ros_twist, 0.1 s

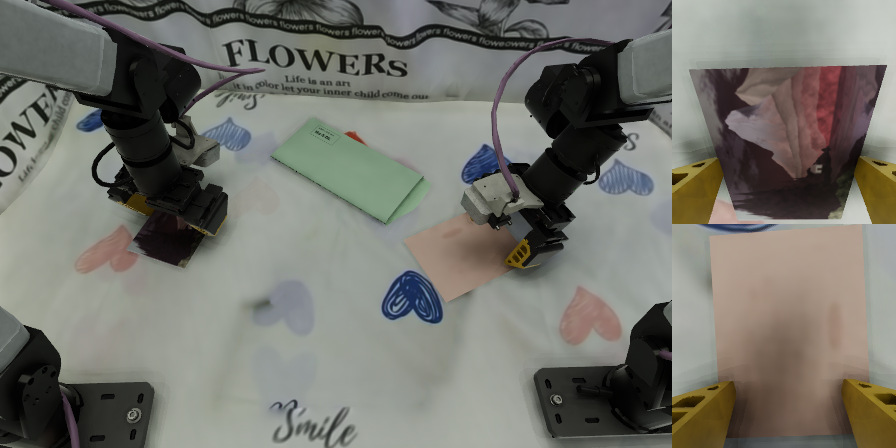R 217 -213 15, -17 39 -90, 92 39 0, 72. L 262 224 12, -2 1 -100, -37 -93 0, 88. Camera -97 21 520, 56 -3 -83, -4 -100 1

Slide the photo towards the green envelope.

right_twist: {linear: {x: 0.049, y: -0.164, z: 0.001}, angular: {x: 0.00, y: 0.00, z: -0.79}}
right_gripper: {position: 0.072}
left_twist: {linear: {x: -0.005, y: 0.002, z: 0.000}, angular: {x: 0.00, y: 0.00, z: 0.00}}
left_gripper: {position: 0.082}
